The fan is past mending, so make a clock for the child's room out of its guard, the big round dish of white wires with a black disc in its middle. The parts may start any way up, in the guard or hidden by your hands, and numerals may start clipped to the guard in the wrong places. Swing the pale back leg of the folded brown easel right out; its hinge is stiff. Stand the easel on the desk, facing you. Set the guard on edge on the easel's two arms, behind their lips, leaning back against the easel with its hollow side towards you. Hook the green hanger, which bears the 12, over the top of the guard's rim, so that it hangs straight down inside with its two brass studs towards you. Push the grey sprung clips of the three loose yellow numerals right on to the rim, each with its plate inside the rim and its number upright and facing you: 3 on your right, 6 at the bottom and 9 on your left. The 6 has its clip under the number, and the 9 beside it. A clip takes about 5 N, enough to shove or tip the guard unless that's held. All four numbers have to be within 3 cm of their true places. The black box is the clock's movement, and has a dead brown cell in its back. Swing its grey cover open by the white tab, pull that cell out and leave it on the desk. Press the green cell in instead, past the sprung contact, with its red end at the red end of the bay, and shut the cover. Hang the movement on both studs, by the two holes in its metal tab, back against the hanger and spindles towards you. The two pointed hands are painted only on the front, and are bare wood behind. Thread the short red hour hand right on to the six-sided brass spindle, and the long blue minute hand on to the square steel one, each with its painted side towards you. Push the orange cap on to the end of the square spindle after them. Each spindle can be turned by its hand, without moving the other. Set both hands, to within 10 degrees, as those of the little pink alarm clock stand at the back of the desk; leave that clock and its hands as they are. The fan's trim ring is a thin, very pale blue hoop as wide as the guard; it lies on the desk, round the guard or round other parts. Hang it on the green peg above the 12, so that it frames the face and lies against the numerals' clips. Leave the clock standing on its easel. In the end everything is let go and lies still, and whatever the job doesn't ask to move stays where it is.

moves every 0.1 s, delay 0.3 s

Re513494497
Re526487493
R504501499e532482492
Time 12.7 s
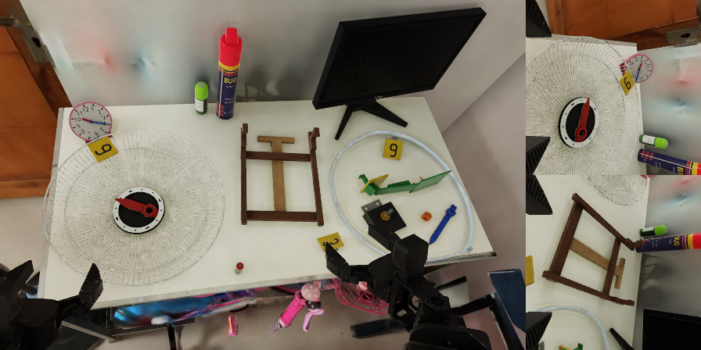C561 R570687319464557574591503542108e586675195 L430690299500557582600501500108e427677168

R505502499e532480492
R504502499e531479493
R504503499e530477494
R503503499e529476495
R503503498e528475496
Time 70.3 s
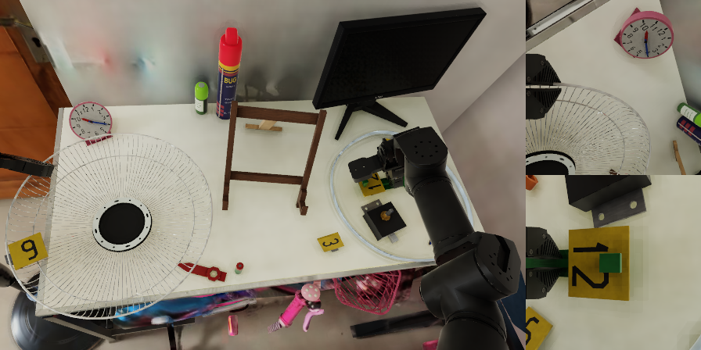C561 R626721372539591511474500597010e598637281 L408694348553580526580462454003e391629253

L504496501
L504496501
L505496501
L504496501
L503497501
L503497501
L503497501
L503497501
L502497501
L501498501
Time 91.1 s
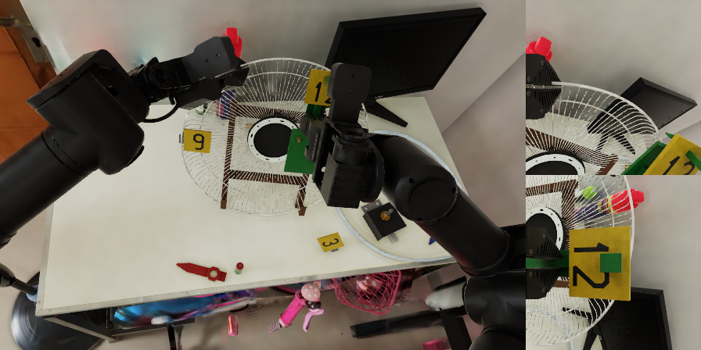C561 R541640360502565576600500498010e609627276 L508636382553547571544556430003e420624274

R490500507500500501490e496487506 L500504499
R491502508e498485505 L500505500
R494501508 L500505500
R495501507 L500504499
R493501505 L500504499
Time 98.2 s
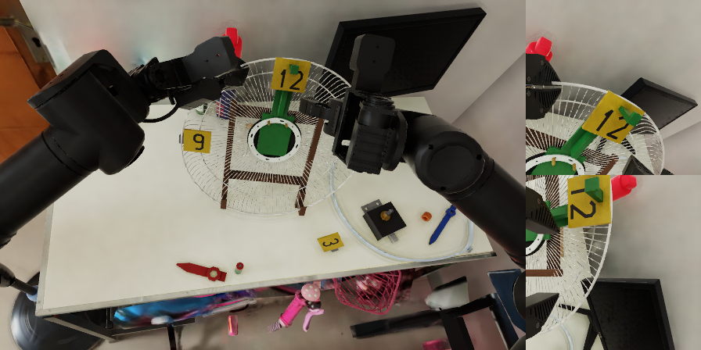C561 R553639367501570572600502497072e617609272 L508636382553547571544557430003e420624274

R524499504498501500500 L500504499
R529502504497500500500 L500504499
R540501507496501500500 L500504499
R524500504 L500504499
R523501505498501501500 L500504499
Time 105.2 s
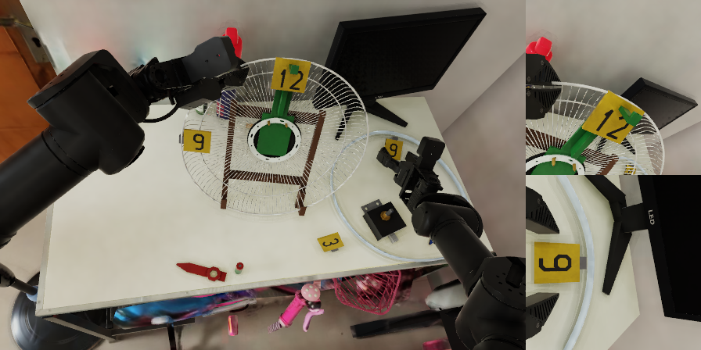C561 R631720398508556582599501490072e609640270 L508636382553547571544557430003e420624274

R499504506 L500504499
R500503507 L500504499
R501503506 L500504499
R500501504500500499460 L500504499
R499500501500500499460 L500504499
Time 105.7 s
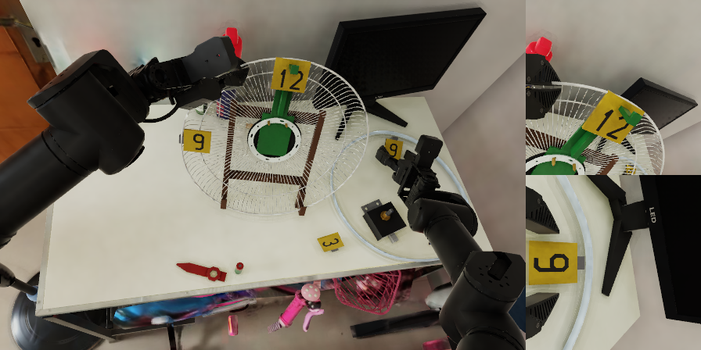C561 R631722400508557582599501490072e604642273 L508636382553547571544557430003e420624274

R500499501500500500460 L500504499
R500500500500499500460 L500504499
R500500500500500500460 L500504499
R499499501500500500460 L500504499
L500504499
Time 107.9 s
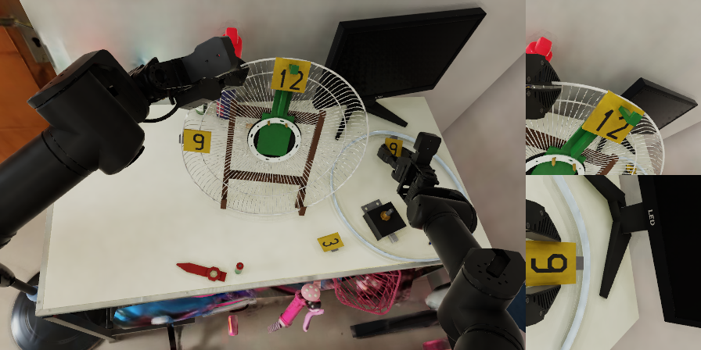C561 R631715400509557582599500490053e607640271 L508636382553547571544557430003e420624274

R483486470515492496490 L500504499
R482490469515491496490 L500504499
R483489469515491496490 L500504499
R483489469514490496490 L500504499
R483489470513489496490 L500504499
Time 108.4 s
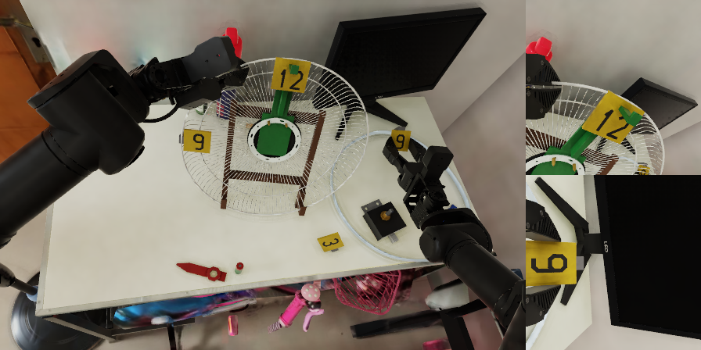C561 R622698391499530595600495503053e621634258 L508636382553547571544557430003e420624274

R491496480507494498490 L500504499
R492495481507494498490 L500504499
R485485477512490497490 L500504499
R490494482507494498490 L500504499
R490496481507494498490 L500504499
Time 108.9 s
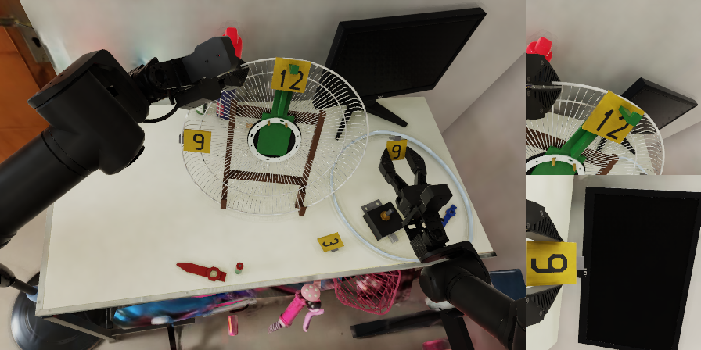C561 R614691379485509598598487516053e623638253 L508636382553547571544557430003e420624274

R484486476512490497490 L500504499
R490495482507493497490 L500504499
R489496482506493497490 L500504499
R483487477510489496490 L500504499
R489493482507492497490 L500504499
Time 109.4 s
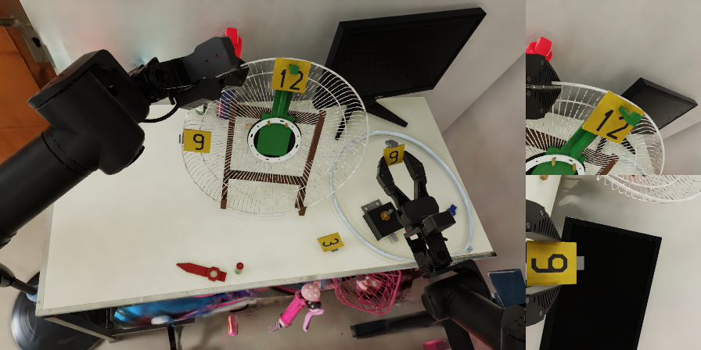C561 R607685370470493595594479528053e621642251 L508636382553547571544557430003e420624274

R489493482506492496490 L500504499
R483487476509489495490 L500504499
R489492482506492496490 L500504499
R488494483506492496490 L500504499
R483488477509489495490e495512493 L500504499
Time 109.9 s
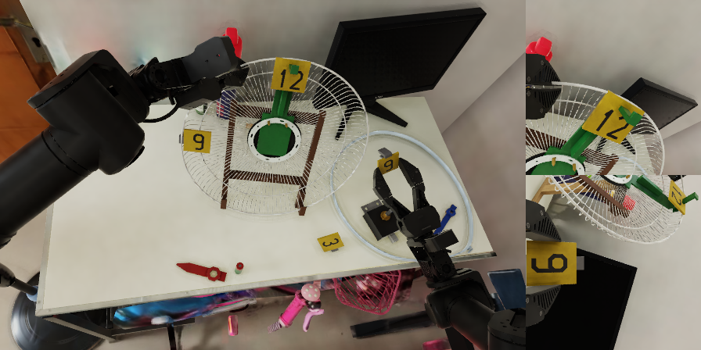C561 R599678359452482586585467540053e619647250 L508636382553547571544557430003e420624274

R489492483506492496490e497510492 L500504499
R492491483506493496490 L500504499
R484489477508489493490 L500504499
R489493485506493495490 L500504499
R490493487505493495490 L500504499
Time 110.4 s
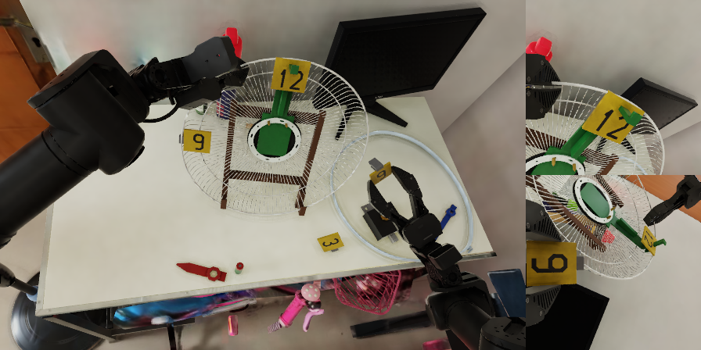C561 R591674350437478574574455550053e617651249 L508636382553547571544557430003e420624274

R481491479507488491490 L500504499
R481490478508488490490 L500504499
R483491481508489490490 L500504499
R483493482508489488490 L500504499
R483494484508489488490 L500504499
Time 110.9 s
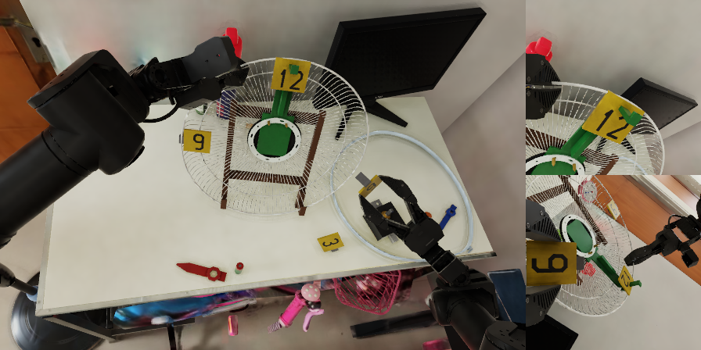C561 R581671339420482557555439557053e617652248 L508636382553547571544557430003e420624274

R484497486507490487490 L500504499
R483499488507490487490 L500504499
R485500491507490485490 L500504499
R485500494507491485490 L500504499
R487501496507492485490 L500504499
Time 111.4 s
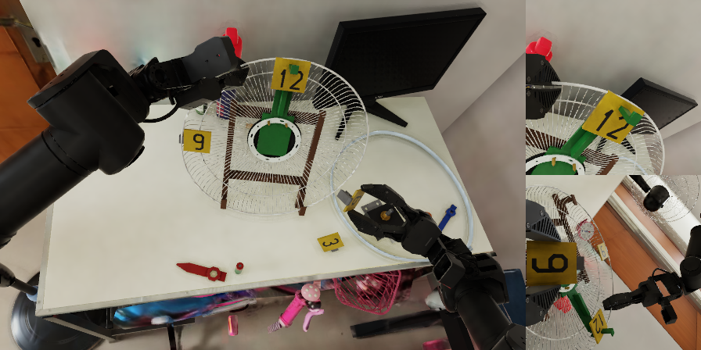C561 R572672331407498538525422558053e618650248 L508636382553547571544557430003e420624274

R486503496507492485490e502496500 L500504499
R485503497507492485490e502498499 L500504499
R484504497507492486490 L500504499
R485507498507493485490 L500504499
R486508500508493484490 L500504499
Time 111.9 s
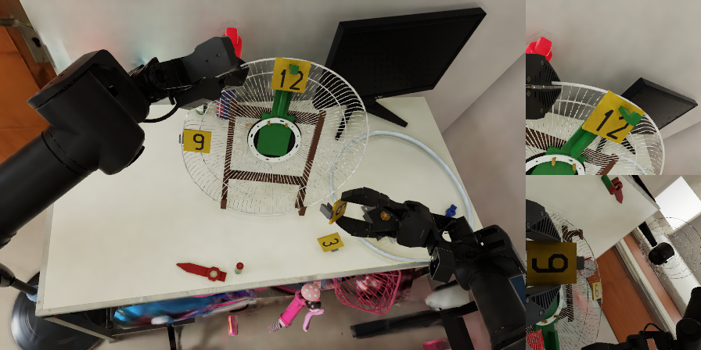C561 R563676328406523523491414550053e620646250 L508636382553547571544557430003e420624274

R487508501508494484490 L500504499
R487509502507494484490 L500504499
R487510501507494483490 L500504499
R486511501507494483490 L500504499
R485511501507495483490 L500504499
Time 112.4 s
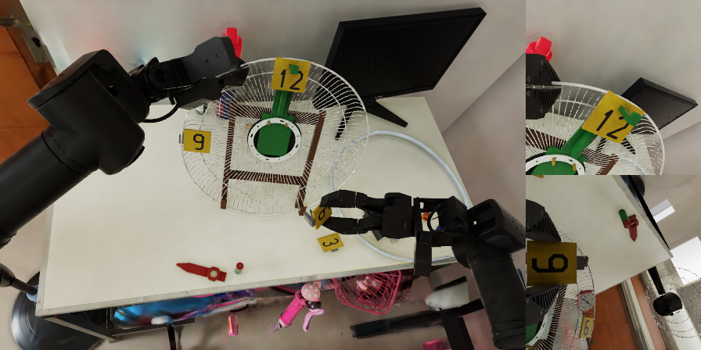C561 R556683327414548516460416538053e621644249 L508636382553547571544557430003e420624274

R485512501507496483490 L500504499
R486512500508496483490 L500504499
R486514499508496483490 L500504499
R485513499508497484490 L500504499
R483513499508497484490 L500504499
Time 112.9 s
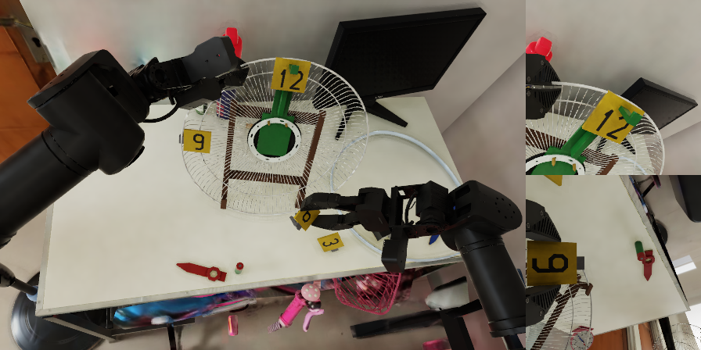C561 R550690329433572518432431525053e622644249 L508636382553547571544557430003e420624274

R483513498508498484490e498502501 L500504499
R482513497509498484490e497503502 L500504499
R483513496509498484490 L500504499
R481512496509498485490 L500504499
R480511495510498486490 L500504499
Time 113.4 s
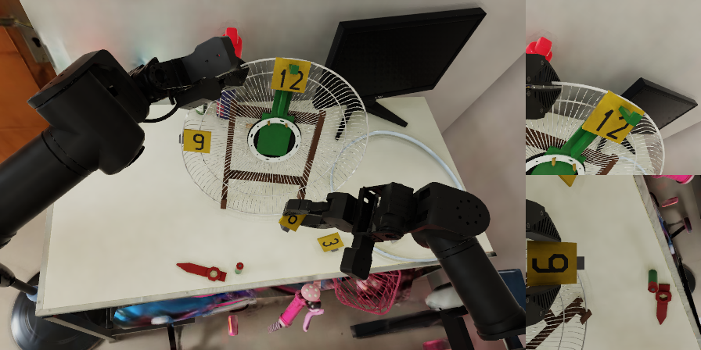C561 R545698330458586529413453514053e620646249 L508636382553547571544557430003e420624274

R480511495512498486490 L500504499
R480511494512498486490 L500504499
R479512492511498487490 L500504499
R484507494506499493490 L500504499
R486506494505499495490 L500504499
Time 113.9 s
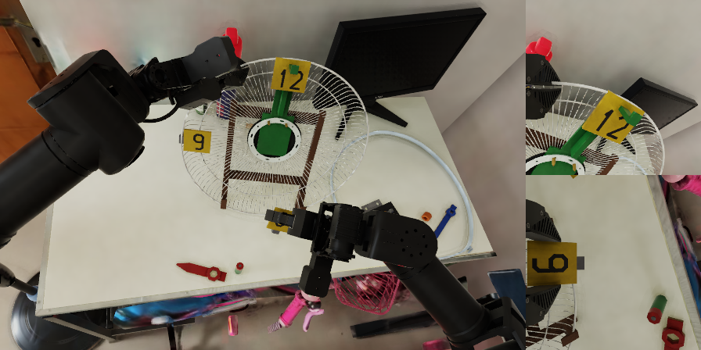C561 R538705330484587546403479507053e615653250 L508636382553547571544557430003e420624274

R491505498508499492490e490509501 L500504499
R486508493506498492490 L500504499
R490505495504499495490 L500504499
R492502500503499498490 L500504499
R495502503502499498490 L500504499
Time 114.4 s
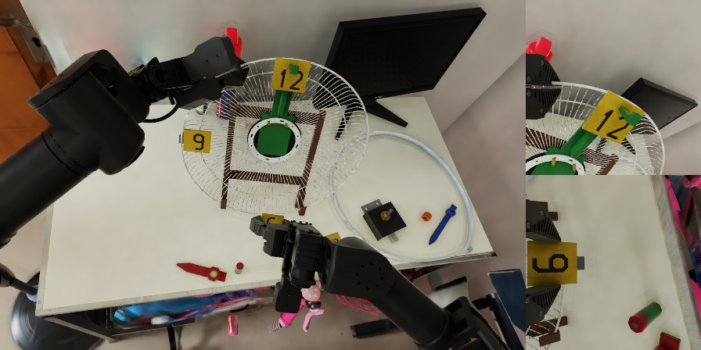C561 R533709329497582557400494504053e608660250 L508636382553547571544557430003e420624274

R496503504502499497490 L500504499
R496503504502500497490 L500504499
R495504504502500497490 L500504499
R496503502 L500504499
R498502500e501497503 L500504499
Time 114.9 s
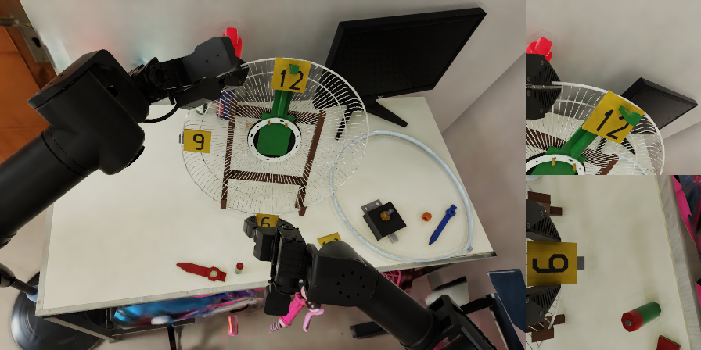C561 R531710331501579561400498504053e605662251 L508636382553547571544557430003e420624274

Re503496503 L500504499
L500504499
L500504499
L500504499
L500504499
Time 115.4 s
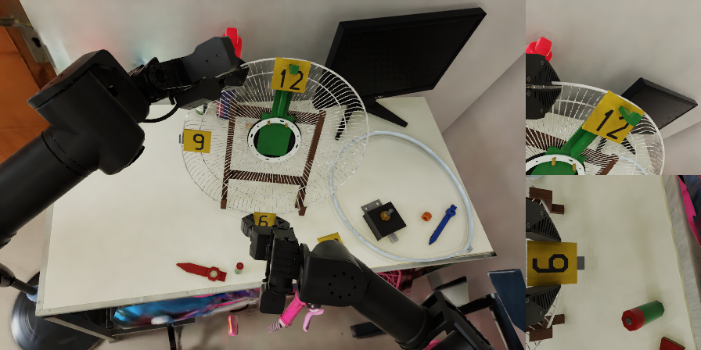C561 R530710332502578562400500504053e603662253 L508636382553547571544557430003e420624274

L500504499
L500504499
L500504499
L500504499
L500504499
L500504499
L500504499
R500498506498500500490 L500504499
R500496512496501500490 L500504499
R501494516 L500504499
R500496515 L500504499
R500499513 L500504499
R499500512 L500504499
R499500507 L500504499
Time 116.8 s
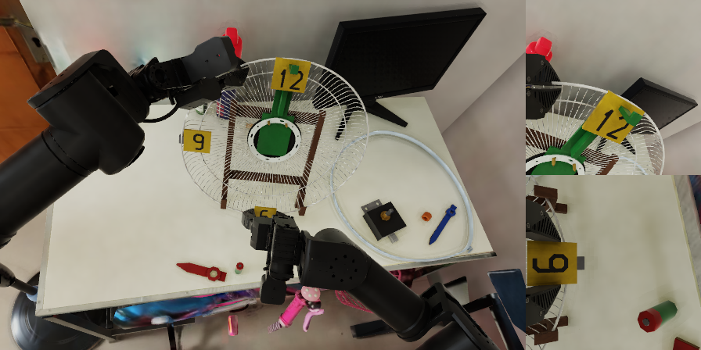C561 R530709336503581559400500505053e602662256 L508636382553547571544557430003e420624274

R499499507e501495506 L500504499
R500499508e501494507 L500504499
R501500509 L500504499
R501500508 L500504499
R501500508 L500504499
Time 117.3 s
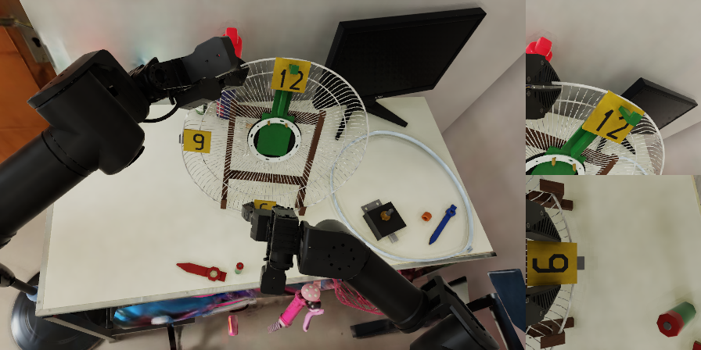C561 R530710340502581559400500504053e601660259 L508636382553547571544557430003e420624274

R500500508 L500504499
R500500506 L500504499
R501500504 L500504499
R501500503 L500504499
R501500503 L500504499
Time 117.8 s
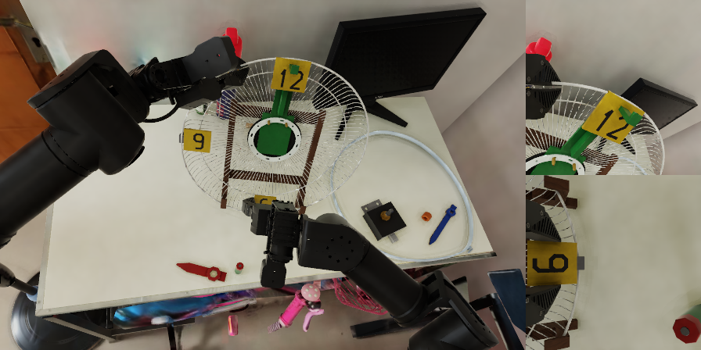C561 R530710343503581559400500504053e600660261 L508635382553547571544557430003e420624274

R501500503 L500505499
R501500503 L500505499
R501500503 L500504499
R501500503 L500504499
R501500503 L500505499
R501500503 L500505499
R501500503 L500505499
R501500503 L500504499
R501500503 L500504499
R501500503 L500505499
R501500502501500500521 L500505499
R501500502501500500521 L500505499
R501500502500500500518 L500505499
R501500501500500500508 L500505499
R500500501 L500504499
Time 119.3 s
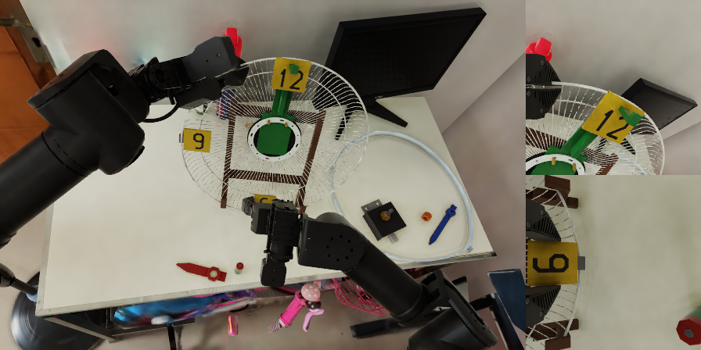C561 R530710344502580560400500504066e600659261 L508635382553547571544557430003e420624274

L500504499
L500505499
L500505499
R500489483 L500504499
R500478467 L500504499
R500480467500507502500 L500505499
R503486474499513504500 L500505499
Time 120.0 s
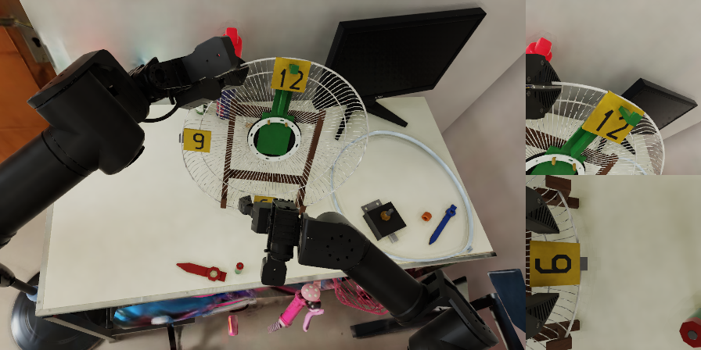C561 R530708342503580560400500504073e601660260 L508635382553547571544557430003e420624274

R502494480498515506500e501506491 L500504499
R503498487498517507500e499505494 L500504499
R506500489497517506500 L500505499
R505499487496516507500 L500505499
R506497488495517508500 L500504499
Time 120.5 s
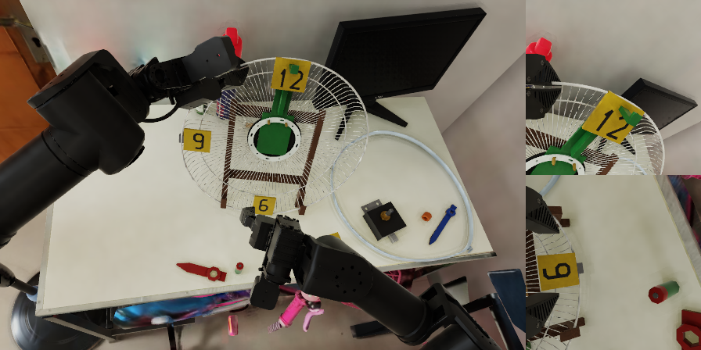C561 R532701330510582557404493527073e603662255 L508635382553547571544557430003e420624274

R506497488494517508500e510486511 L500504499
R507496487494516508500e522466524 L500505499
R512493489496515506500 L500505499
R512493488495515506500 L500504499
R512494487495515507500e514470515 L500504499
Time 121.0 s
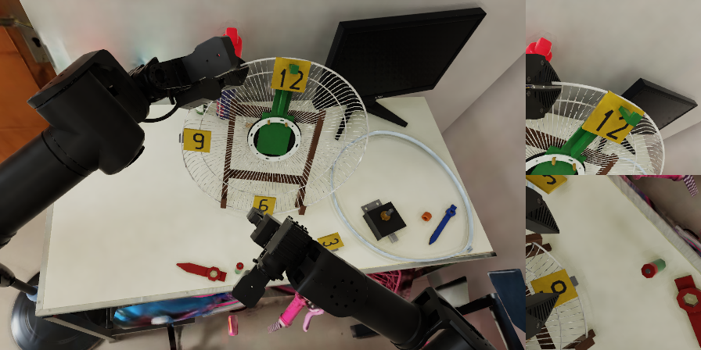C561 R536701324514589544419484557073e604660256 L508635382553547571544557430003e420624274

R513492489496515507500 L500505499
R512494488495515508500 L500505499
R513495488495515509500 L500504499
R515496489496515510500 L500504499
R515498489496515511500e518482490 L500505499
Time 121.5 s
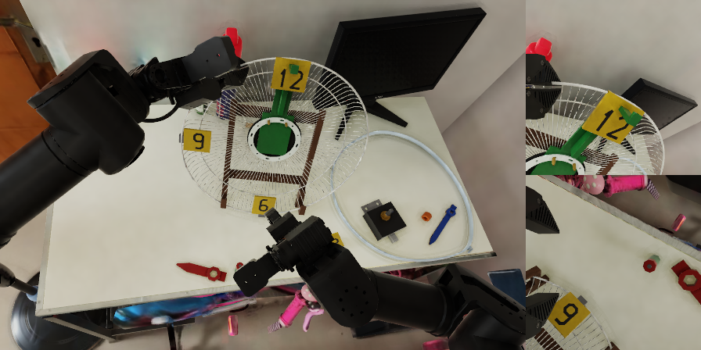C561 R541698318512594532442481579073e612646262 L508635382553547571544557430003e420624274

R515499489496515512500e520479490 L500505499
R516498493498514511500 L500504499
R515500494499515510500 L500504499
R515503494499516510500 L500505499
R514505494499516510500 L500505499
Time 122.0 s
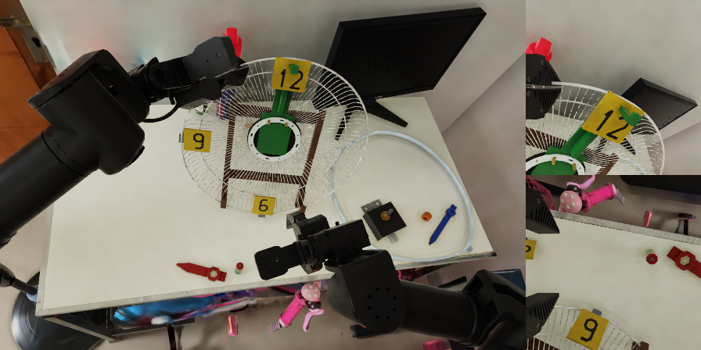C561 R548696314500597525470476592073e620640257 L508635382553547571544557430003e420624274

R515505495500516510500 L500504499
R514505495500516510500 L500504499
R514506495500516510500 L500505499
R511508497501516510500 L500505499
R511509497502516510500 L500504499
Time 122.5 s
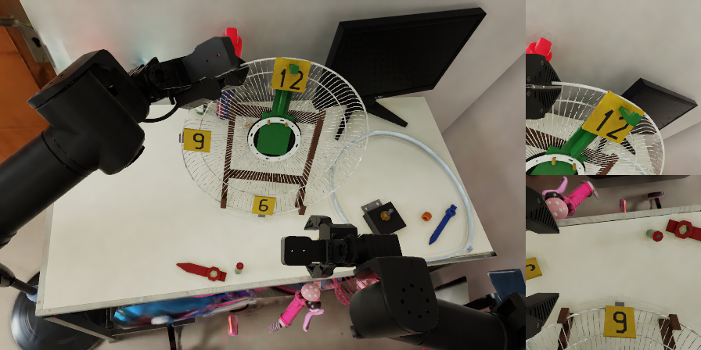C561 R555698312489596527502473596073e624640246 L508635382553547571544557430003e420624274

R510510497503516511500 L500504499
R510510498504517510500 L500505499
R509510498504517509500 L500505499
R507508499505517508500 L500504499
R507508500506517507500 L500504499
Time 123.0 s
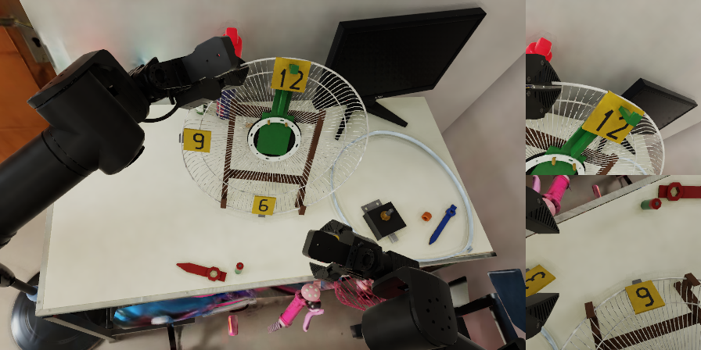C561 R561701313482591538535470589073e622651230 L508635382553547571544557430003e420624274

R505508499506517505500 L500505499
R505508498506517504500 L500505499
R502506498507516504500 L500504499
R503506498507517503500 L500504499
R502506497507517502500 L500505499
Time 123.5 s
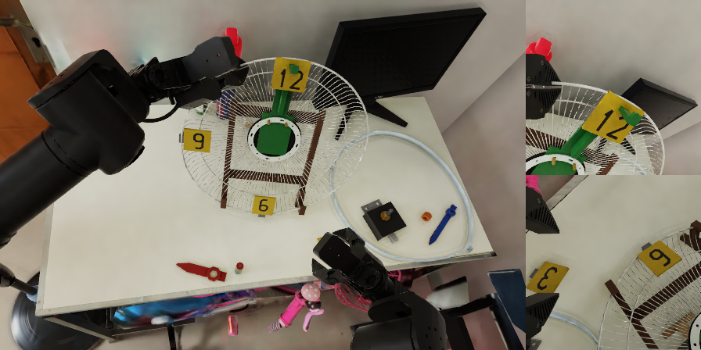C561 R566704315488583554563464569073e610665215 L508635382553547571544557430003e420624274

R500506497507516501500 L500505499
R499505497508516500500 L500504499
R500506496508516499500e445517473 L500504499
R499506496507516499500e441513472 L500505499
R499508495507516499500 L500505499
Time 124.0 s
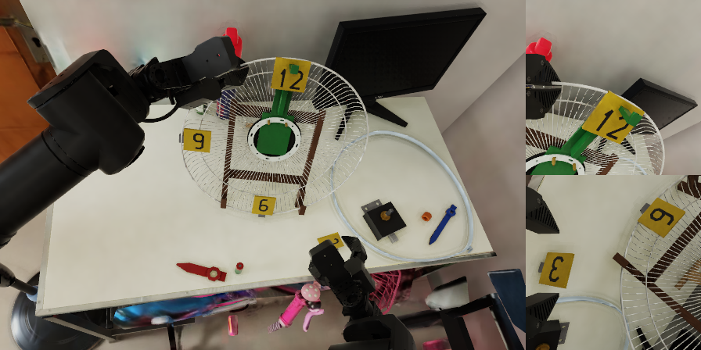C561 R570706315507573568580455540073e592675204 L508635382553547571544557430003e420624274

R497505497504509500500 L500504499
R497506496 L500504499
L500505499
L500505499
L500504499
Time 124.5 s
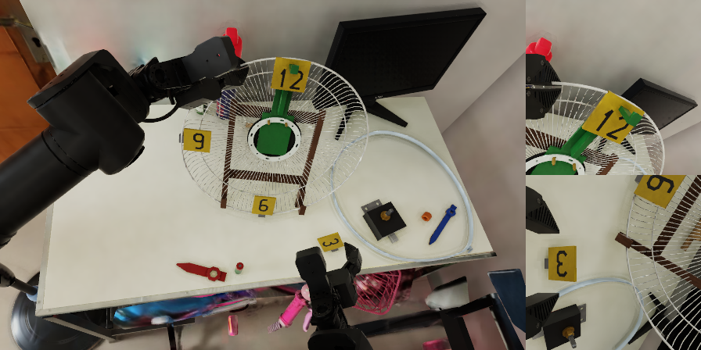C561 R570707314523566572585451519073e572679195 L508635382553547571544557430003e420624274

L500504499
L500505499
L500505499
L500504499
L500504499
L500505499
L500505499
L500504499
R503508508 L500504499
R506515515499499500500 L500505499
R507513514 L500505499
R506509513 L500504499
R504509512e509502511 L500504499
R503509510e511501511 L500505499
R505505509500500500500 L500505499
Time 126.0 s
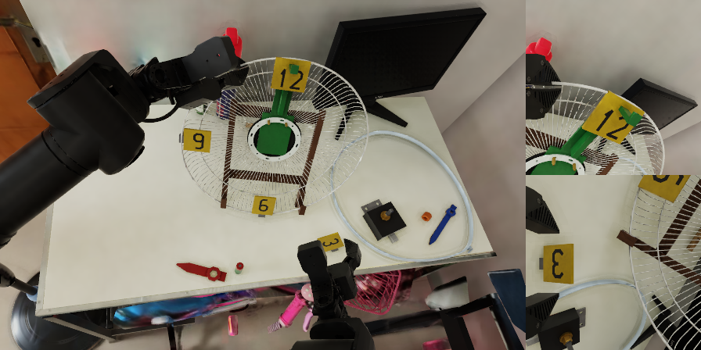C561 R572713319522567571585451520073e572680198 L508635382553547571544557430003e420624274

R502503505 L500504499
R501502505 L500504499
R500503505 L500505499
R501504505e508500506 L500505499
R501504505e509500506 L500504499
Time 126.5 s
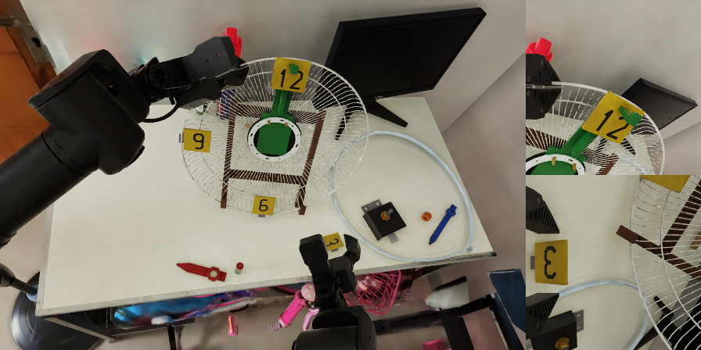C561 R573716323522567571585452520073e574680201 L508635382553547571544557430003e420624274

R504503506 L500504499
R501502504 L500504499
R500500502500499499460 L500505499
R499499501500499500460 L500505499
R499499501500499500460 L500504499
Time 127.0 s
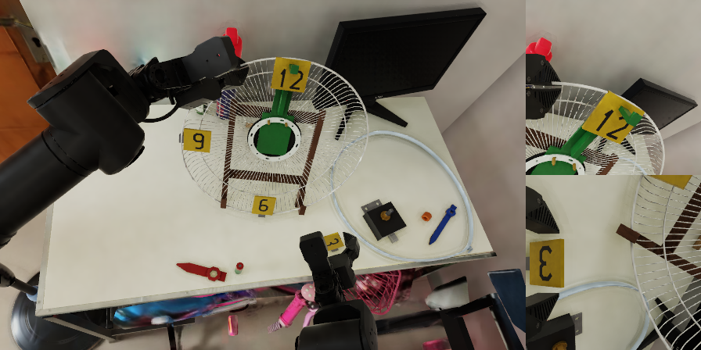C561 R574718325522567571585452520073e576681203 L508635382553547571544557430003e420624274

R499499500500500500460 L500504499
R499499500500500500460 L500504499
R499499500500500500460 L500505499
L500504499
L500504499
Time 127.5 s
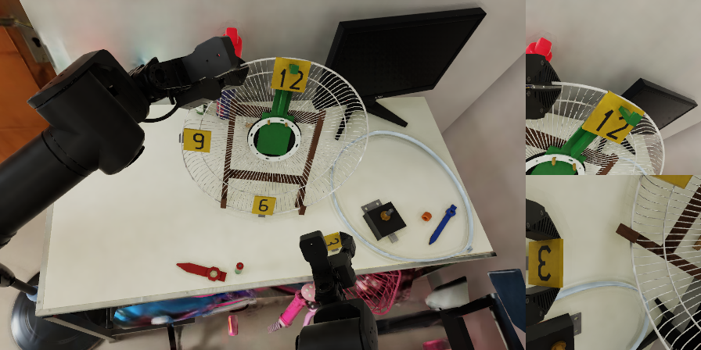C561 R574718325522568570585452520054e577681203 L508635382553547571544557430003e420624274

L500504499
L500504499
L500505499
L500505499
L500504499
L500504499
L500504499
L500504499
L500505499
L500505499
L500504499
R500481501 L500504499
R500462501 L500505499
R502456510502496494490 L500504499
R504463514501493488490 L500504499
R505470516500492484490 L500505499
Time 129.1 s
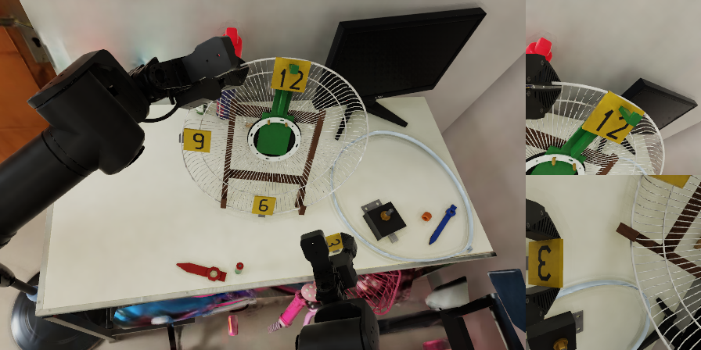C561 R575711324522569569585452521054e579681207 L508635382553547571544557430003e420624274

R502476515499492482490 L500505499
R502473517499491480490 L500504499
R502473518499492481490 L500504499
R503473518500493481490e501498518 L500504499
R504473517500494481490e493502505 L500504499
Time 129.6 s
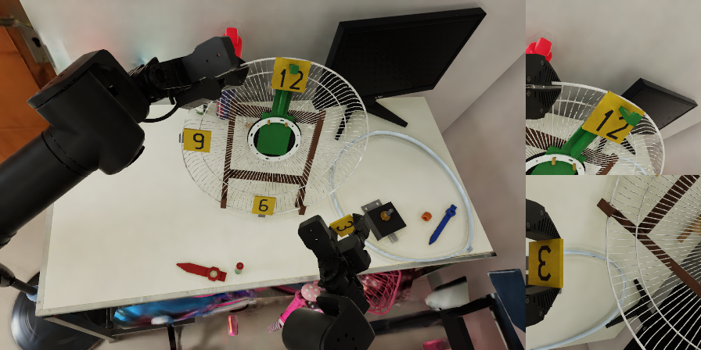C561 R577696331530562573567432530054e586680221 L508635382553547571544557430003e420624274

R505477515498495483490 L500505499
R506476517499495483490 L500505499
R506473518500495482490e500499508 L500504499
R504473518499495482490e501498509 L500504499
R501474518498495483490 L500505499
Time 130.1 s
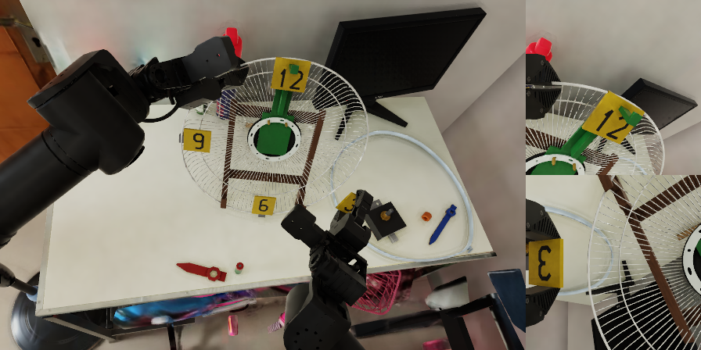C561 R579682339540551576537415538054e588679230 L508635382553547571544557430003e420624274

R500471520499495483490 L500504499
R499480516500497488490 L500504499
R499491511500499494490 L500504499
R498498507499499497490 L500504499
R498498507500499497490 L500505499
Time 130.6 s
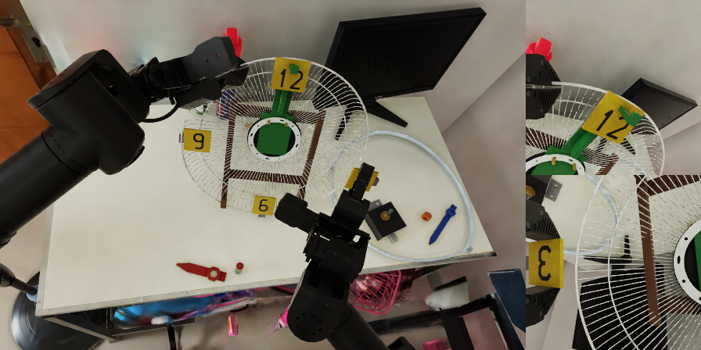C561 R579669348546540579508409541054e590677235 L508635382553547571544557430003e420624274

R498498507e495502502 L500505499
R498499506499500497490e494502502 L500504499
R498499506 L500504499
R499499504 L500504499
L500504499
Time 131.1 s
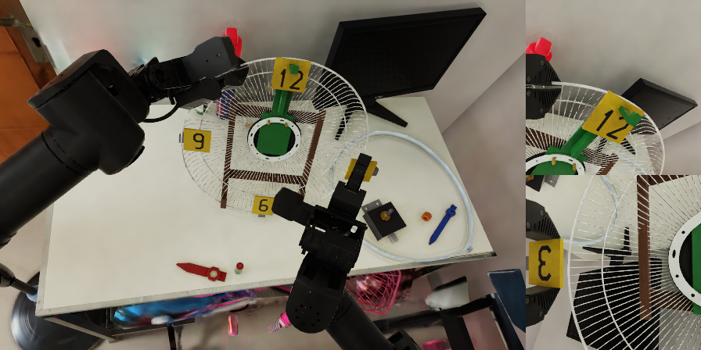C561 R578668351547538580503409542054e590677238 L508635382553547571544557430003e420624274

L500505499
L500505499
L500504499
L500504499
L500504499
L500504499
L500505499
L500505499
L500504499
L500504499
L500505499
L500504499
R498503506500499499490 L500504499
R496506512501498498490 L500505499
R495507513 L500504499
R495507511 L500504499
